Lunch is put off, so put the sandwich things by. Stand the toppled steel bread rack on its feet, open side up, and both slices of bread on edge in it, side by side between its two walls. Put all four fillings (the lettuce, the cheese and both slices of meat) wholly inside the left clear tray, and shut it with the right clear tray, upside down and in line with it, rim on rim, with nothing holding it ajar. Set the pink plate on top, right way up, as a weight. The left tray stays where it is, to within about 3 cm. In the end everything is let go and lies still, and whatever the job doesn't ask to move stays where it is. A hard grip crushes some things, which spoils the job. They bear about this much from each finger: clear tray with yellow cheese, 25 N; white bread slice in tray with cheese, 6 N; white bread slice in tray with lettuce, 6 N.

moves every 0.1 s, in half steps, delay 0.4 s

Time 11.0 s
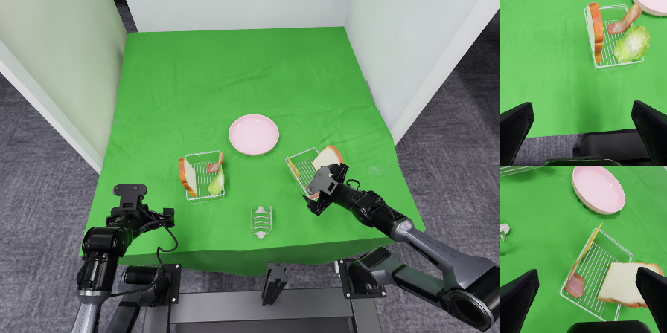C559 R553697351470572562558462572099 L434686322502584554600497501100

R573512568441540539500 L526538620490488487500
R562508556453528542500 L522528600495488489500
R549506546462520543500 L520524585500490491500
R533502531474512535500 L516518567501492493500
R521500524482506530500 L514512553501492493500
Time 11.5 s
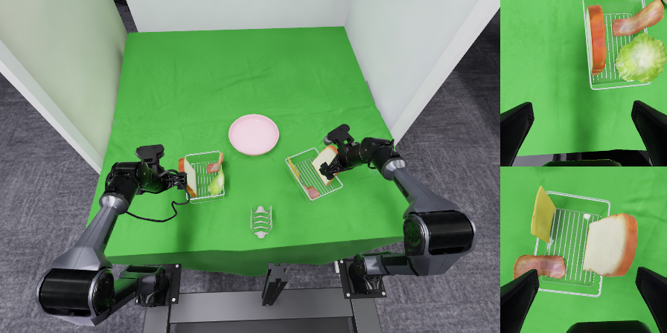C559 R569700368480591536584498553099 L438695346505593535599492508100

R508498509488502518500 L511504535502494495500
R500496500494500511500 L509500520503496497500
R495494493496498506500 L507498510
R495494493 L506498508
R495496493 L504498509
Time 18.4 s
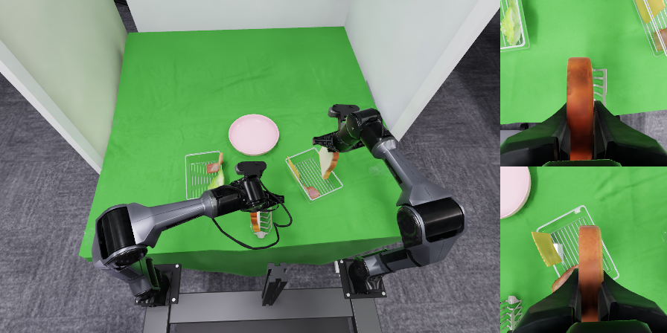C559 R564686371495595532600505500015 L504693328503595532600496500020

L503494507
L502498504
hold
hold
hold
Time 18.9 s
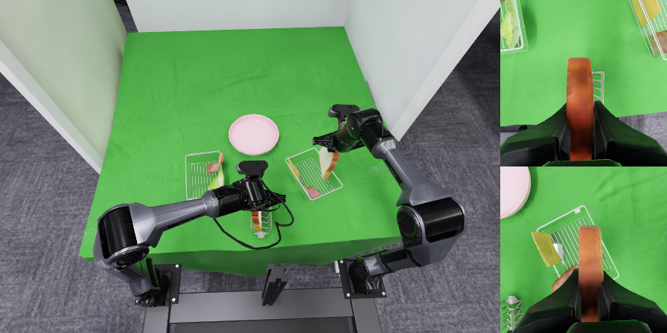C559 R564686371495595532600505500015 L505692329504594534600496500020

hold
L500520500
L500542500
L497562499498502496500
L495574498499502494500
L491572500499502492500
L490566502500500489500
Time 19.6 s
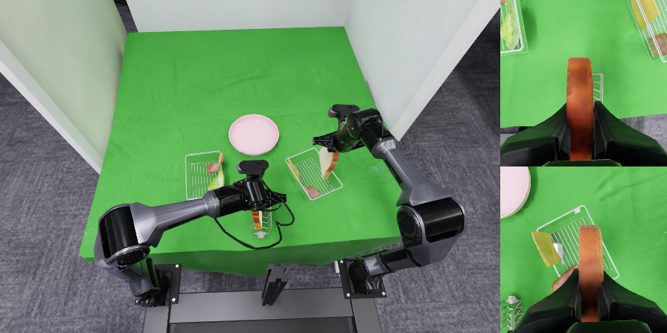C559 R564686371495595532600505500015 L505693329504594534600496501020

L489556505500500491500
L489550505500498491500
L493532503499498494500
L495518502
L496508502
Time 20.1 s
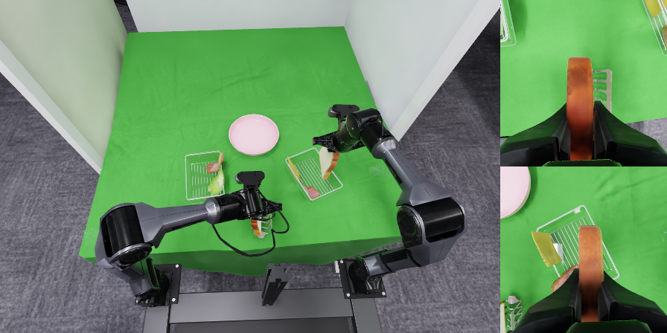C559 R564686371495595532600505500015 L504708328508594534600491499020

L496506500
L494506501
L496506500
L496504502
hold
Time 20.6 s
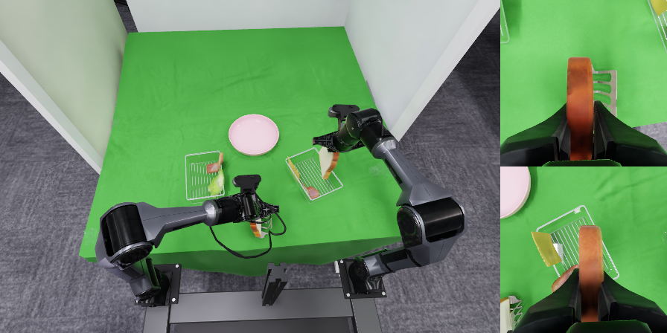C559 R564686371495595532600505500015 L503711329511593534599489500020

hold
hold
hold
L499500498500502500518
L501500497500502500518
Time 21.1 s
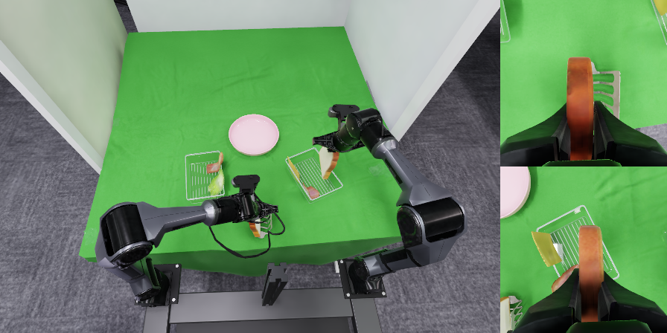C559 R564686371495595532600505500015 L503712329511593534599489500020

L500500500500500500511
L500498500
hold
hold
hold
L499480492
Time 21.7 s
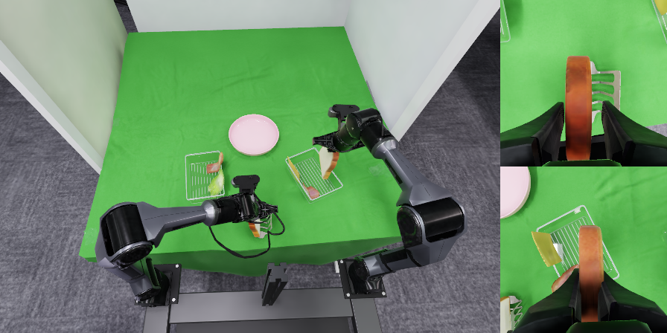C559 R564686371495595532600505500015 L503712329511594534599489500037

L496462486
L482430479499504503500
L471406473497508503500
L438416488492520508500
L410438504489532509500
R485500485 L390460522487538510500
R468500472 L383474527488540507500
R442502447 L382480525490538502500
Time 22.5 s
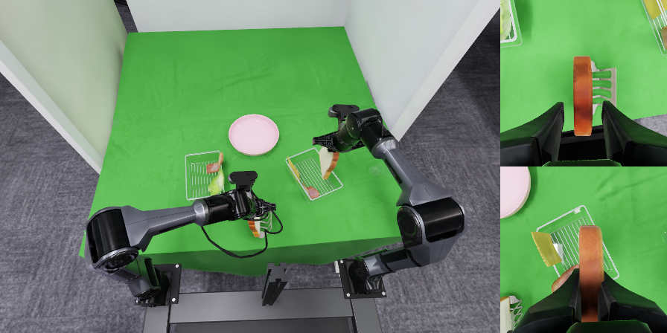C559 R564686371496595532600505500015 L500702327511594534599490497038

R424504431 L384480524493536499500
R404506411 L387478525499532494500
R393504400 L389476525505530491500
R388504394 L389476526510528489500
R386504393 L391476526515528489500
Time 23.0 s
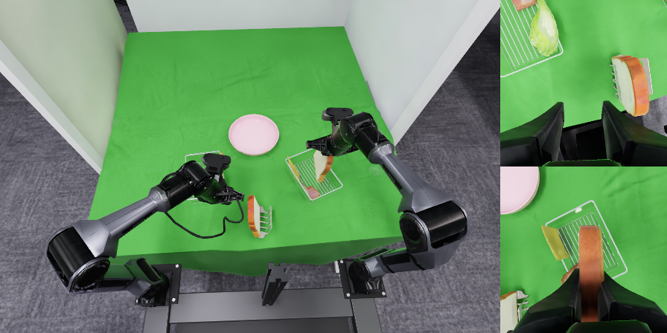C559 R557685366495594533600505501015 L477693333514596524597492476038

R390508397 L394476527520528491500
R391512401500506500500 L396474528525528491500
R399530419 L405474526527526492500
R408546435 L414474527531526495500
R432568460 L431476526529524496500
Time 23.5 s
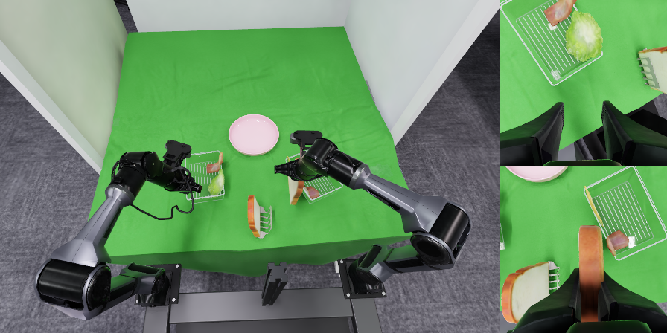C559 R533685345495594533600505502015 L452689340524594526591489459038

R450582476 L441480526525522498500
R474584490499500503500 L459484520521518498500
R492584497500500504500 L470486515517514499500
R503576501501498506500 L487490510510510498500
R506570504500500509500 L497492508505506496500
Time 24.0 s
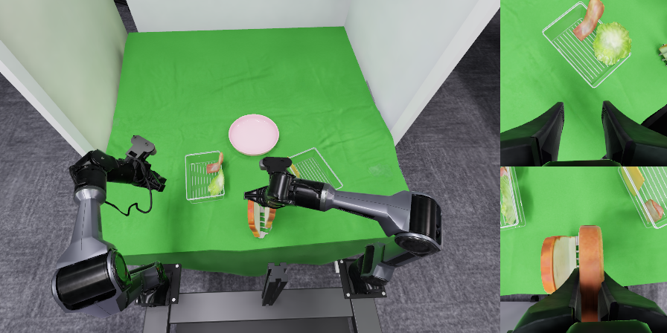C559 R515692330496594533600504499015 L432685346531587540583496444038

R506560504500500509500 L504494505
R509554505500500509500 L506494504
R507536506 L506494504
R504522505 L506496504
R502512504 L505496502
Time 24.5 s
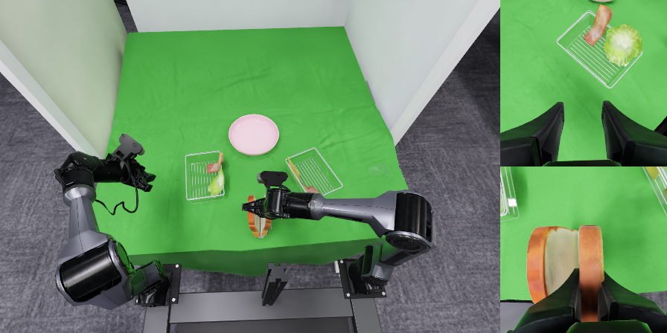C559 R514707328493594533600508500015 L426683348532583545579502439038

R502510504 L503498501
R503510503
R503510503
R503508503
R503506503
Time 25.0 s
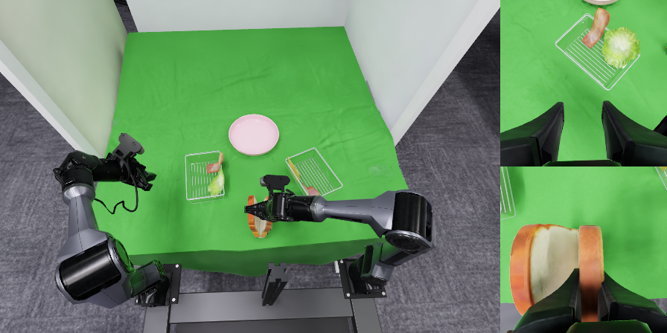C559 R514711329489594533599512500015 L426683348534582545579501439038

R503504501
R503504501
R502504499
R502504499
R502504499
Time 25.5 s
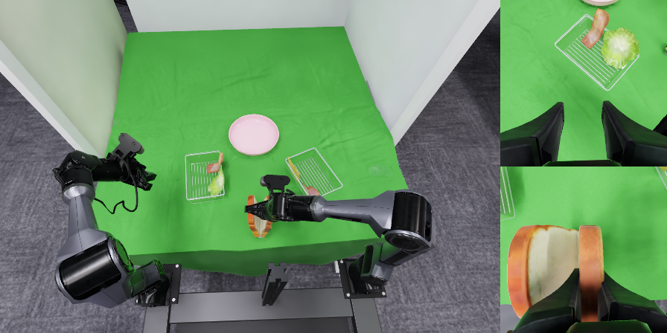C559 R514711329489594533599512500015 L427683348535582545579500438038

R502504499
R502504499
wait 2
R502502499499500498523
R502502499499500498523
R500498500500500500513
R496490500
R496490500
R496490502
R496492502
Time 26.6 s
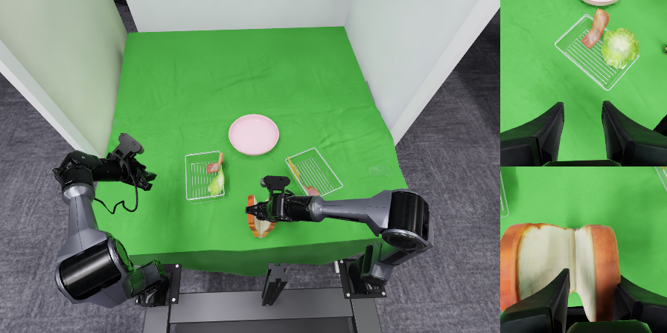C559 R515713329491594532600510500037 L427683348535582545579500438038

R499474503
R501456506
R504428514
R508410518
R482418545492502501500
R455432568486502504500
R425464587482498508500
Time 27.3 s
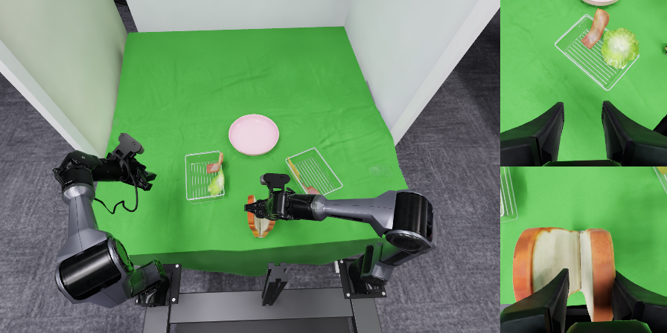C559 R514709330488594533599512500038 L427683348535582545579500438038

R408490595480492509500
R399524588477484508500
R395544581475480509500
R405562561477476508500
R414570548477474508500
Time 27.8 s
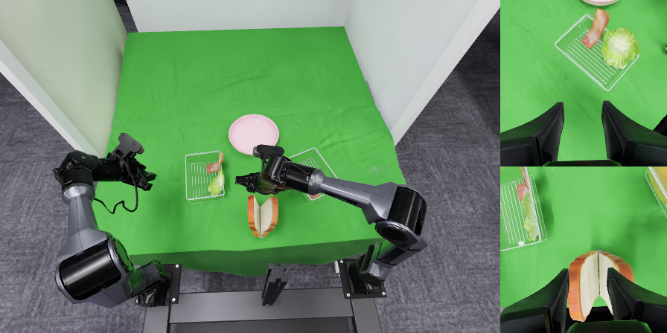C559 R505694343484595529599517497038 L427683348535582545579500438038

R430564535481476506500
R440558526485478506500
R455542517490484507500
R464532512492486506500
R480518504493492503500
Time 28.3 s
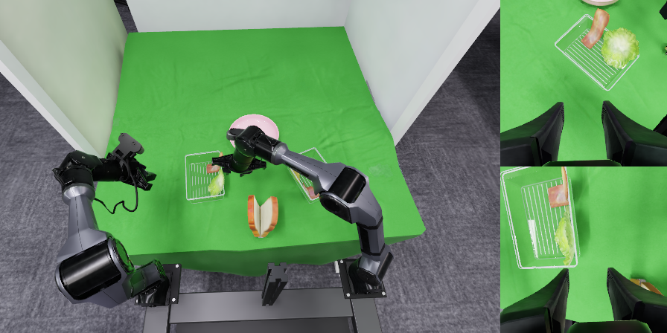C559 R485703359476596512597524507038 L427683348535582545579500438038

R491510500496494502500
R498504496
hold
R499504498
R499502498
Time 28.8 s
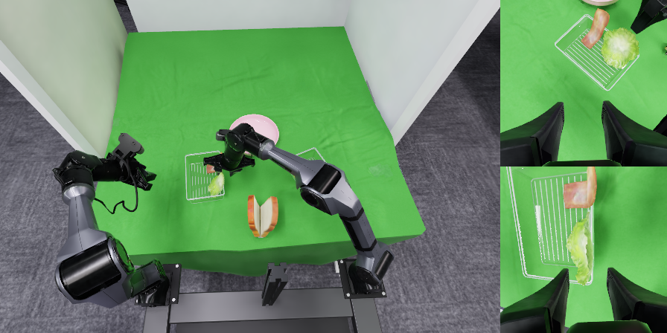C559 R477711363471596504595528514038 L427683348535582545579500438038

hold
hold
hold
hold
hold
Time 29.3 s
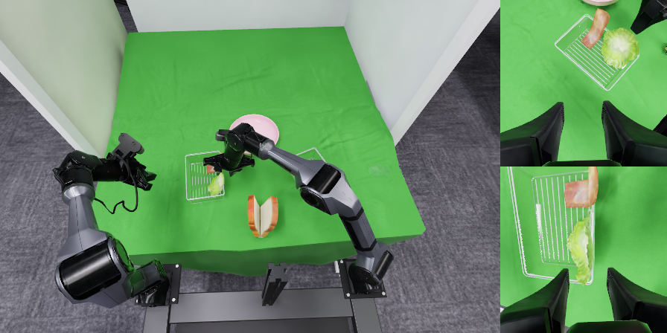C559 R477711363471596504595528515038 L427683348535582545579500438038

hold
R494516501
R489530500
R484544503
R477548503
R479544502
R482536504
R485520500
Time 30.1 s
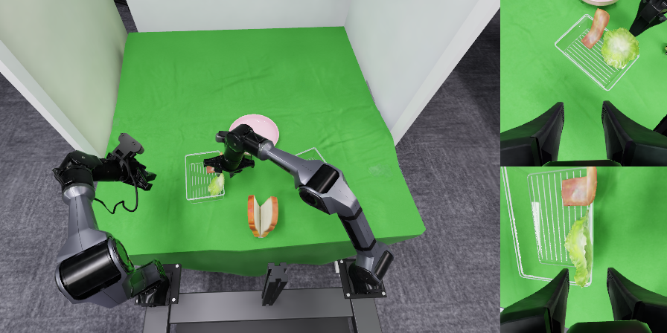C559 R477714363472596503595527515038 L427683348535582545579500438038

R488510498
R489504496
R489502496
R491502495
R491502495
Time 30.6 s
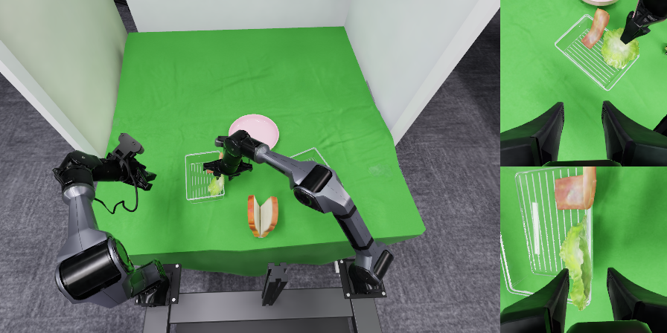C559 R475722364472596503595527514038 L427683348535582545579500438038

R494502496
R495500498
hold
hold
hold
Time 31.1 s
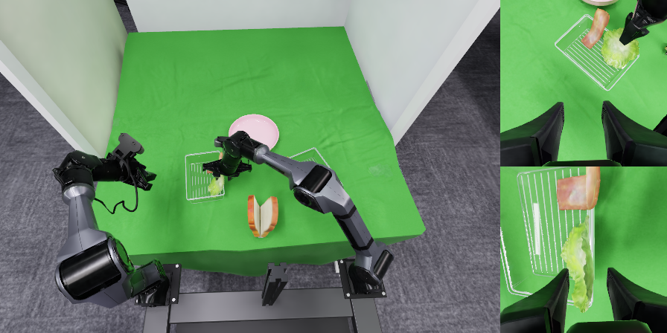C559 R475722364472596503595528515038 L427683348535582545579500438038

R500498500501500502468
R500498500501500502468
R500498500500500500481
R500496500
R500494500
R500494500
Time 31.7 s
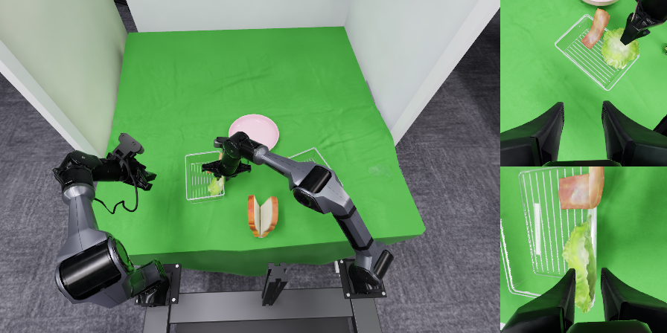C559 R474722364471596503595528515016 L427683348535582545579500438038

R500496500
R487496501498500512500
R477498501496500521500
R471506504496500530500
R470514506497500532500
R480520513499502527500
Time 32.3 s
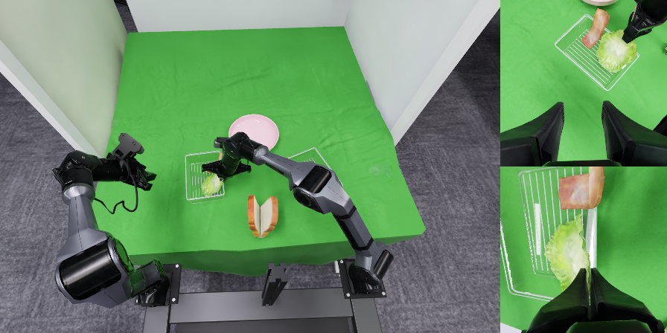C559 R474722364471596503595529515004 L427683348535582545579500438038

R485524515499502522500
R492516512499502513500
R498512510501502506500
R503510507
R506510508
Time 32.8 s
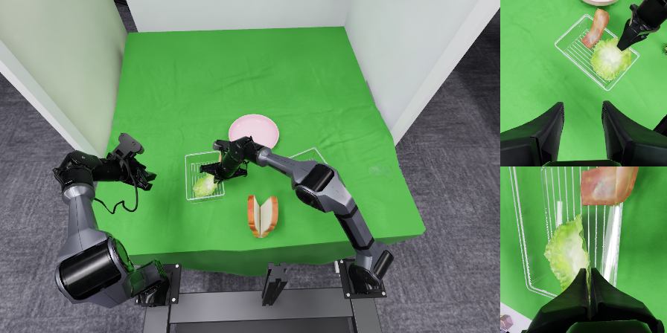C559 R468724362454589500588545515004 L427683348535582545579500438038

R505512507
R505510507
R505508507
R504508505
R503506503
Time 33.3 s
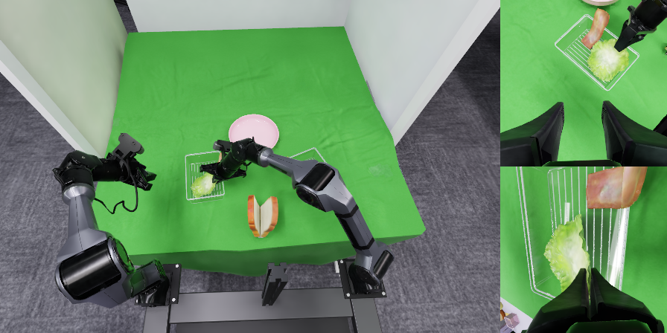C559 R467725363451587500586549515004 L427683348535582545579500438038

hold
hold
hold
hold
R495496498501500502515 L500500500500500500525
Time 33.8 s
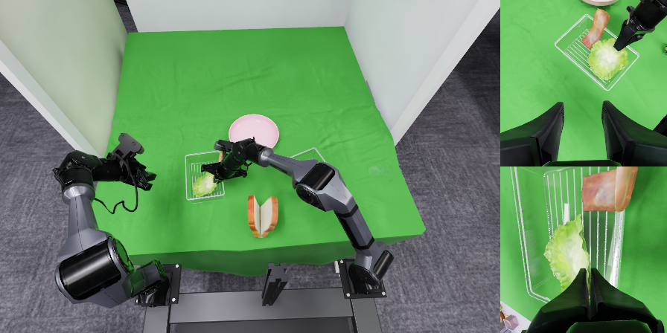C559 R468726364451587500586549514004 L427683348535582545579500438038

R490494498501500502515 L500500500500500500525
R490494498500500500509 L500500500500500500514
R493494499
R504478498
R514464496
R531436495
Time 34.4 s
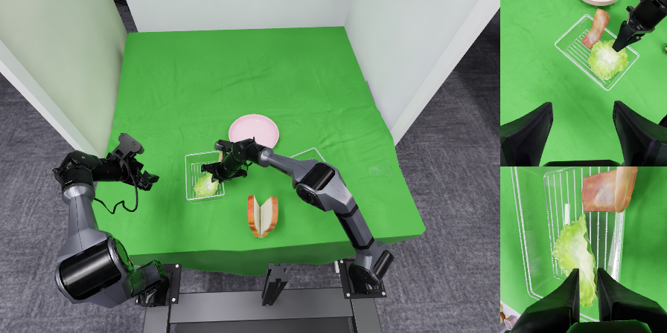C559 R467726364450587501586549514018 L427683348535582545579500438062

R544414496501498497500
R581416511512496488500
R611428524521496478500
R637448534530494469500
R649460537534492463500
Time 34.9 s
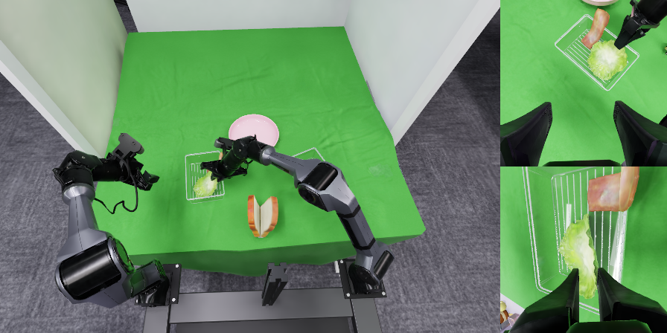C559 R468720364449586500585550514018 L427683348535582545579500438062

R657474534534490459500 L514510511499508498500
R658484532533488455500 L527520523498516496500
R657500525529486452500 L550536544499530492500
R655514520524486450500 L568546560499542487500
R643524512518486451500 L585560579503548486500
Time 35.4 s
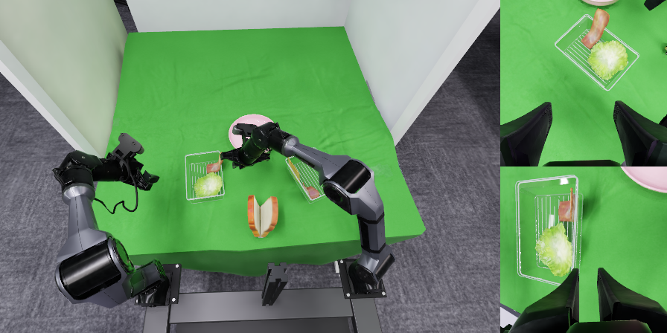C559 R491707369462591513591534523018 L427683349535582545579500438062

R628526509513486455500 L596568589506552484500
R605522506509486461500 L600572594511552486500
R590518507508488468500 L603572595516550487500
R569512507507490475500 L597566588518542490500
R553506505506492480500 L591560583520536491500
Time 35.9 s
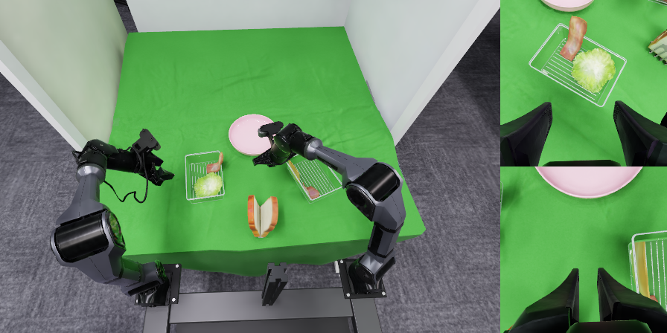C559 R521710372490596525594501535018 L438693358551580531561492421062

R531500506505496487500 L577548571519528494500
R518494505506498493500 L566540561519524494500
R509492505 L549528546515518495500
R506492504 L538520536514514496500
R506492504 L523510523508508499500
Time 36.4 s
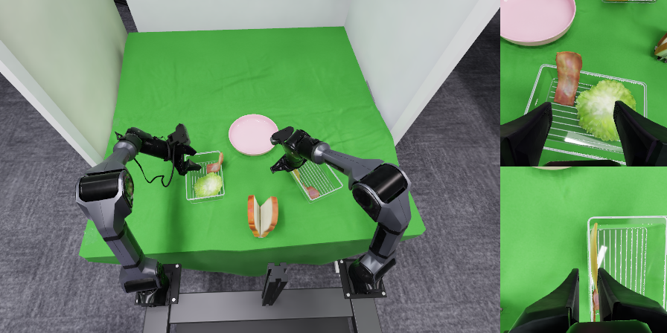C559 R536715372506596527589483541018 L457708376566573519532495406062

R504492505 L514502511506504499500
R504494505 L509498505
R503496503 L505496502
L505496502
L505496502
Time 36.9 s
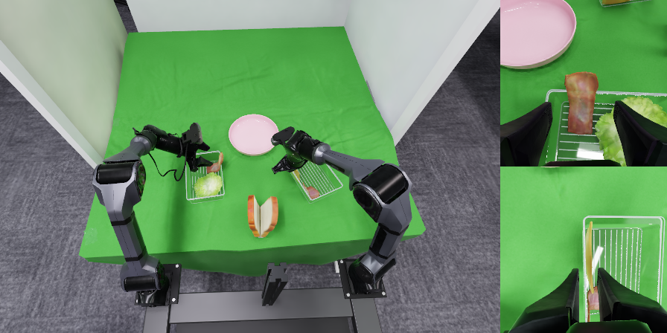C559 R538714373507595529589480542018 L465715383570569517522502402062

L504496500
L503496501
hold
hold
hold
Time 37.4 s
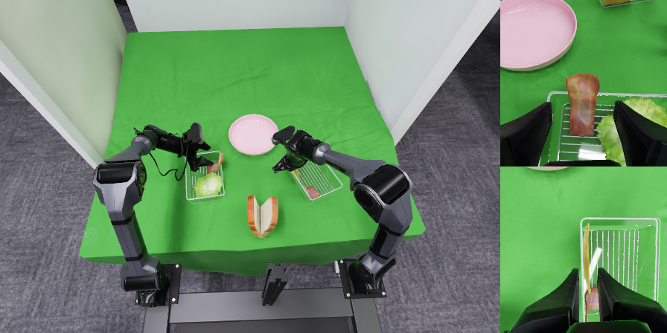C559 R538714373508595530589480542018 L466715384570569517521503402062

R502514504500500500508 L514506503
R503526507500502500508 L527516506
R503540512500502500505 L539528509
R504550514 L543538509499500498500
R503548512 L536540508
R503542512 L527534508
R499528507 L516522506
